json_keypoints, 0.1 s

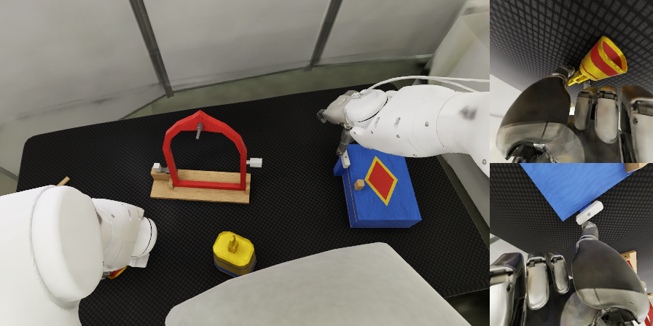R 561 -296 94, 0 -26 -97, -100 0 0, 92, tips -58 -43 201, -57 -149 201, -20 -77 99, -1 -80 93, 17 -86 82. L 419 350 10, 15 4 -99, -36 93 -2, 36, tips -46 75 198, -46 121 199, -21 76 101, -1 78 95, 16 83 83. Camera 176 45 780, 46 -11 -88, -23 -97 0
{"right": {"points": [561.6, -264.9, 209.9, 617.5, -296.2, 94.0, 505.1, -295.8, 94.1], "thumb": [-57.6, -42.6, 200.9], "index": [-57.0, -149.4, 201.3], "middle": [-19.9, -76.7, 99.2], "ring": [-0.7, -80.0, 92.8], "little": [16.9, -86.5, 81.7]}, "left": {"points": [400.5, 344.9, 128.7, 408.9, 376.0, 9.8, 429.1, 324.0, 10.7], "thumb": [-46.4, 75.2, 197.6], "index": [-46.4, 120.7, 198.6], "middle": [-21.2, 75.5, 101.0], "ring": [-0.8, 77.6, 94.8], "little": [16.4, 83.3, 83.3]}}

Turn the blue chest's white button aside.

{"right": {"points": [564.2, -269.1, 209.0, 621.1, -300.4, 92.9, 505.9, -299.7, 93.4], "thumb": [-57.5, -43.0, 201.0], "index": [-56.7, -148.9, 201.4]}, "left": {"points": [400.5, 344.9, 128.7, 408.7, 376.3, 9.7, 429.1, 323.7, 10.6], "index": [-46.4, 120.8, 198.7]}}
